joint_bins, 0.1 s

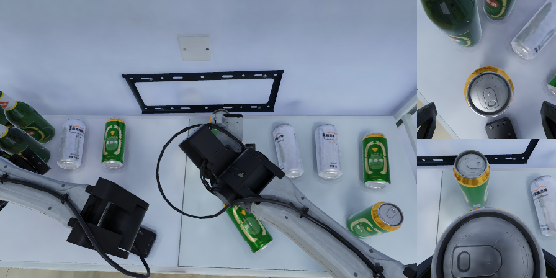R joints 67 108 105 -58 29 38, 252 79 219, 61 18 -77, 35 -94 5, 66. L joints 94 57 63 -74 10 22, 12 514 205, 13 38 -92, 94 -33 0, 98. Camera -1 3 787, 42 21 -88, 37 -93 -5

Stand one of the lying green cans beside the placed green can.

129 136 137 126 130 132 65 128 128 128 128 128 128 255
